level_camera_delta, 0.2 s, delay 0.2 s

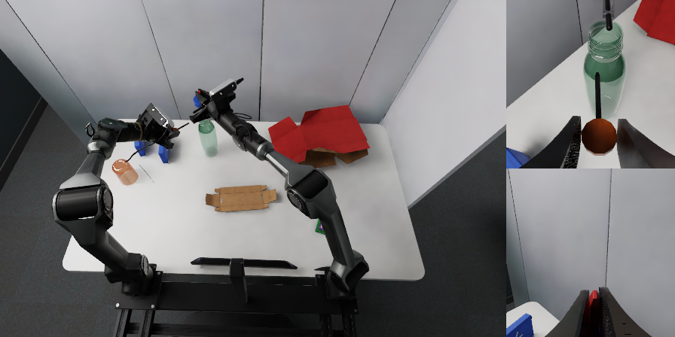R -169 651 670, -66 -2 75, 75 0 66, 5. L -268 746 598, 55 63 55, 70 1 -71, 24. Camera 978, 0 86 51, 100 0 0

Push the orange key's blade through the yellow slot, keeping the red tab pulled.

R500497498500500500495 L507483503504514496476
